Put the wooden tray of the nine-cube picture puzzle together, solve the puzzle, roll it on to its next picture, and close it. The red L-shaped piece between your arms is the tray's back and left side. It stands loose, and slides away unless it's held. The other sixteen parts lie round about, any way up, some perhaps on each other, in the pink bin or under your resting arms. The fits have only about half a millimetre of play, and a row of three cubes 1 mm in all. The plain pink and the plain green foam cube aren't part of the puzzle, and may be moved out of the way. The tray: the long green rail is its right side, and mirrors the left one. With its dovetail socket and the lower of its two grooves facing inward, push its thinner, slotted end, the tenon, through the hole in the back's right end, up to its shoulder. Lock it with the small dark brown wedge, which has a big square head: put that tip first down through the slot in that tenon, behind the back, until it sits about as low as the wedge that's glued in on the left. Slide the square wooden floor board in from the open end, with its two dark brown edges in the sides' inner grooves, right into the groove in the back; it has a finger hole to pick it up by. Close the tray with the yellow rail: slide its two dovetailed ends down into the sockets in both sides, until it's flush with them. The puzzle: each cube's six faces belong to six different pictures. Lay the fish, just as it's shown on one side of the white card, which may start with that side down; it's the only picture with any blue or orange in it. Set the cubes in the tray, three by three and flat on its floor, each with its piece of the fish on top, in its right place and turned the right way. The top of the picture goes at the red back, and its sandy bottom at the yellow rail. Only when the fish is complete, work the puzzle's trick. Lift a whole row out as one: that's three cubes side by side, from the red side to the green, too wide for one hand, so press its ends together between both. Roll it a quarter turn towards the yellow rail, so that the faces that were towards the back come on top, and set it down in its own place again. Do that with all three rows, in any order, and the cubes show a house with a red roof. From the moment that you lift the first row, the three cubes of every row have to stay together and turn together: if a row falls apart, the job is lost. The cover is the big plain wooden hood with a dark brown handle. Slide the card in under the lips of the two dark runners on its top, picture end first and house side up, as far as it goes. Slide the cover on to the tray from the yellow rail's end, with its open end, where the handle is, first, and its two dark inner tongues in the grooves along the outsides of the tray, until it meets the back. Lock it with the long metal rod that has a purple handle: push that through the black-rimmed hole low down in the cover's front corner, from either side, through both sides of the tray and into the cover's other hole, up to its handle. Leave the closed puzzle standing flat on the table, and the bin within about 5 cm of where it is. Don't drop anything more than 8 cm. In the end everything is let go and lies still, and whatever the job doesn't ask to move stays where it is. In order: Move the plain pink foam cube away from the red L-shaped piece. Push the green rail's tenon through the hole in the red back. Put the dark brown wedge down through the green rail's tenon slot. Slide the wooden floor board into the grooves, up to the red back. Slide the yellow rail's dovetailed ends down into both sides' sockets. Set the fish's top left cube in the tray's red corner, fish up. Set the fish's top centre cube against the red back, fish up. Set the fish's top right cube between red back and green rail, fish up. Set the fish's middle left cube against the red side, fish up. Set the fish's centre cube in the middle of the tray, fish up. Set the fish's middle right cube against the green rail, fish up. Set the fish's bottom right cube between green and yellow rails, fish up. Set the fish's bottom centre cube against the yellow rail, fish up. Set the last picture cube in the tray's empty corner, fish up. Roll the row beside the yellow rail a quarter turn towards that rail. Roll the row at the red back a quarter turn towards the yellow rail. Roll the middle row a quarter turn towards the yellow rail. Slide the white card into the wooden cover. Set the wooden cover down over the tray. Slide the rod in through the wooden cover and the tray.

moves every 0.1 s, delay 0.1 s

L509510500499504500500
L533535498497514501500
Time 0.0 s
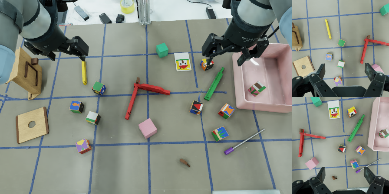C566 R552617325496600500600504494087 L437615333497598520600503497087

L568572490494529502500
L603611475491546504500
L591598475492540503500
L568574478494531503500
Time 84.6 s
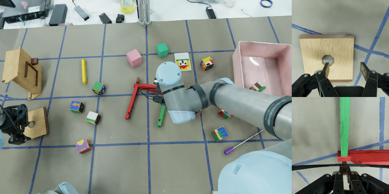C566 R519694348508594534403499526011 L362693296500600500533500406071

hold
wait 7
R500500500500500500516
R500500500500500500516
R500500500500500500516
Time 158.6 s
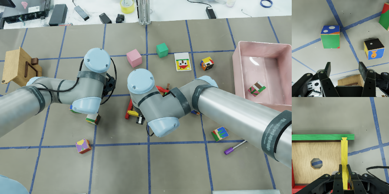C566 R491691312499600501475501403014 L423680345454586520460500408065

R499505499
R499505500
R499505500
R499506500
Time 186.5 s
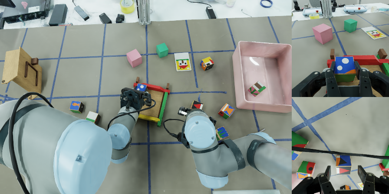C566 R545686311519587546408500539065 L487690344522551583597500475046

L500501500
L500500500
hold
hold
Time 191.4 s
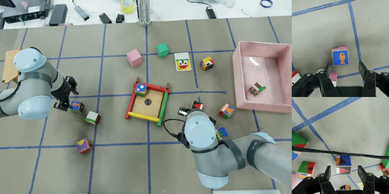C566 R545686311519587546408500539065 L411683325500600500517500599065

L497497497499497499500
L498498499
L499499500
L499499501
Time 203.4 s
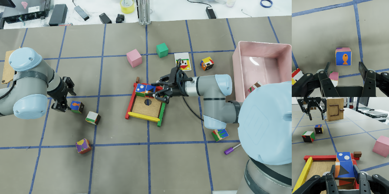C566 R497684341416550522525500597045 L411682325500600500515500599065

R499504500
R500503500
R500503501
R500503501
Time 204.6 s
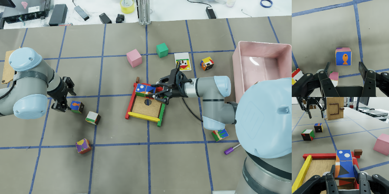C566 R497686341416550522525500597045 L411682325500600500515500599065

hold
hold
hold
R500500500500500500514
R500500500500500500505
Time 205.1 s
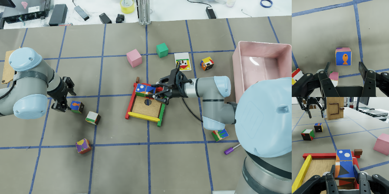C566 R497687341416550522525500597045 L411682325500600500515500599065

R500500500500500500505
R500500500500500500505
hold
hold
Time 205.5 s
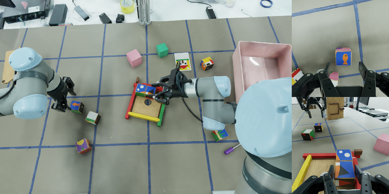C566 R497687341416550522525500597050 L411682325500600500515500599065

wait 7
R500492500
R500483500
R501467501
R503452502
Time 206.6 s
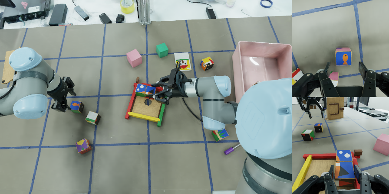C566 R497683341416550522525500597050 L411682325500600500515500599065

R511441505
R519434508
R527429512
R532427515
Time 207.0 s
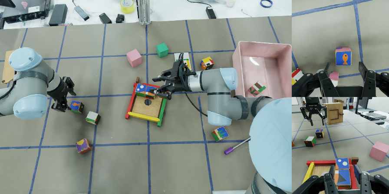C566 R501669342416550522525500597050 L411682325500600500515500599065

R536426516
R538426517
R539426517
R539426517
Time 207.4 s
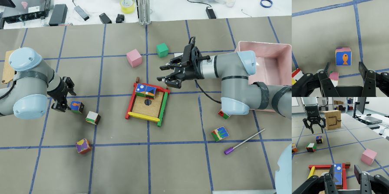C566 R509653346416550522525500597050 L411682325500600500515500599065

R530441513501500500515
R520456508501500500515
R512472504500500500515
R506484502500500500515
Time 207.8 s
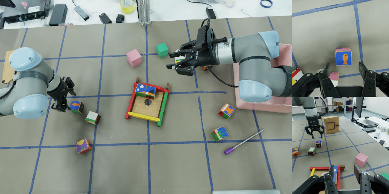C566 R516640349416550522525500597062 L411682325500600500515500599065

R503491501
R501495500
R500497500
R500498500
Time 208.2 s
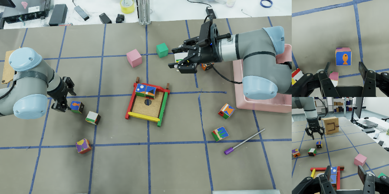C566 R516639349416550522525500597065 L411682325500600500515500599065

R500498500
R500498500
R500498500
hold
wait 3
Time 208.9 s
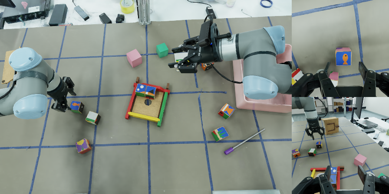C566 R516638349416550522525500597065 L411682325500600500515500599065

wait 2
R501503501500500499500
R503509502501500496500
R506518505501499492500
R510530508502498487500
R514542511503497481500
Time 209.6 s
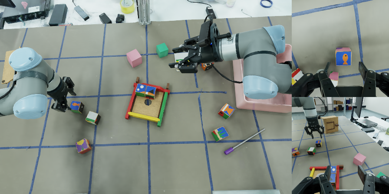C566 R517640350418553522525498597065 L411682325500600500515500599065

R520552514504496475500
R527561516505494470500
R535567519505493466500
R542570521505492462500
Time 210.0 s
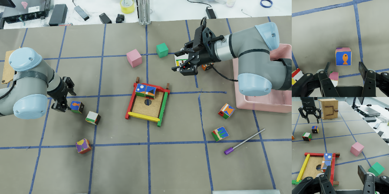C566 R522653353430569522520490597065 L411682325500600500515500599065

R550571523505491458500
R557569524505489455500
R563565526505488453500
R568558527504487452500
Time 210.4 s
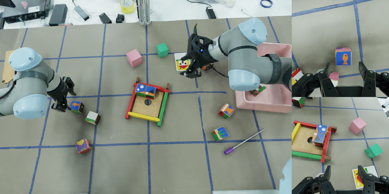C566 R535670359457588520507481598065 L411682325500600500515500599065

R572550528504487451500
R573540528503487451500
R573531528502487451500
R571521527501487452500
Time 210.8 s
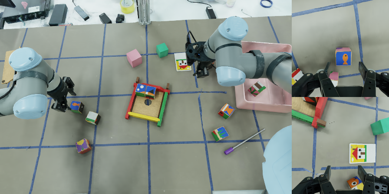C566 R554682366498598521486479597065 L411682325500600500515500599065

R567511526500488454500
R561503524500489457500
R554496522499490460500
R547492520499491463500
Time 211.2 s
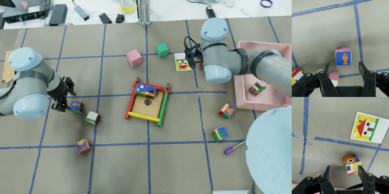C566 R568684372528594522472486595065 L411682325500600500515500599065

R539489517499493467500
R532488514499494472500
R524489511499495478500
R516491508499497484500
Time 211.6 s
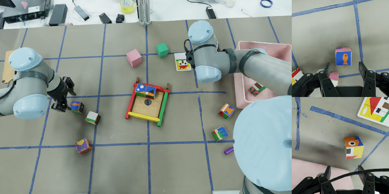C566 R578682376550583524464495593065 L411682325500600500515500599065

R510495505499498490500
R505498503499499494500
R502500501499499497500
hold
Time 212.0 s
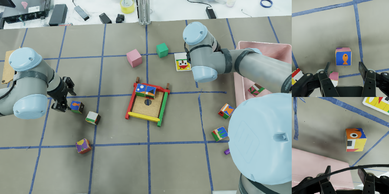C566 R580680377556579524462499593065 L411682325500600500515500599065

hold
hold
hold
hold
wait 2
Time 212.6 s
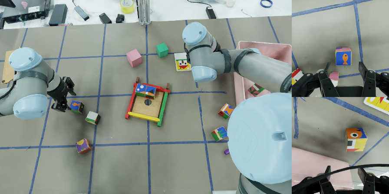C566 R580680377556579524462500592065 L411682325500600500515500599065

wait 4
L500513500
L500536500
L500548499
L500542499
L500530498
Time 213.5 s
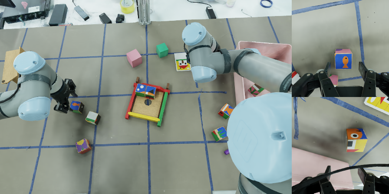C566 R580680377556579524462500592065 L411690325500600500515500599065

L500517499
L500509499
L500505499
L500503499
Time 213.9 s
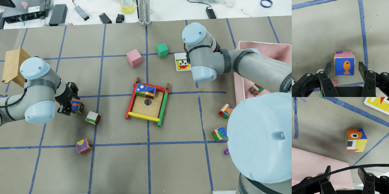C566 R580680377556579524462500592065 L411694325500600500515500599065

hold
hold
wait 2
L500500500500500500460
L500500500500500500460
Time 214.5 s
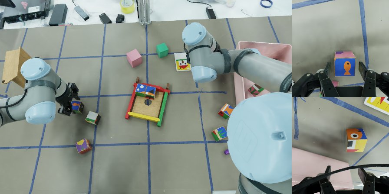C566 R580680377556579524462500592065 L411694325500600500515500599065

L500500500500500500460
hold
L500500500500500500460
L500500500500500500460
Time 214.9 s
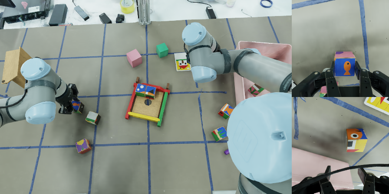C566 R580680377556579524462500592065 L411694325500600500515500599045

L500497499500500500460
L500497499500500500460
L500497499
L500498500
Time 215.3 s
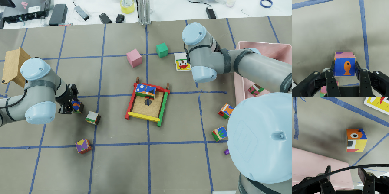C566 R580680377556579524462500592065 L411694324500600500515500599045

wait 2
L500489500
L500479500
L503460501
L507444502
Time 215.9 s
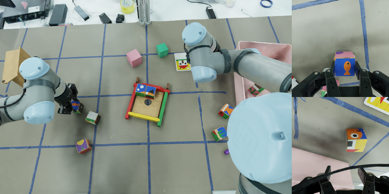C566 R580680377556579524462500592065 L411691324500600500515500599045

L518431504
L528423505
L525438504
L519456503
